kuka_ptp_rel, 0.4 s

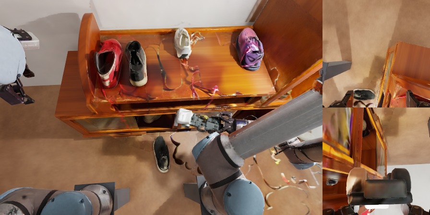R joints 21 -45 128 -102 -54 -168, 334 -311 578, 27 93 -26, -96 27 0, 72. L joints 83 -113 108 -84 -88 71, 340 351 991, -1 4 -100, 98 21 0, 87. Camera 66 -3 1420, 41 -5 -91, -7 -100 2

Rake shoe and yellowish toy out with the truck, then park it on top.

R: PTP_REL {A1 0.08, A2 0.58, A3 0.71, A4 -1.02, A5 2.93, A6 0.79}
R: GRIP(32.2)
L: GRIP(87.6)
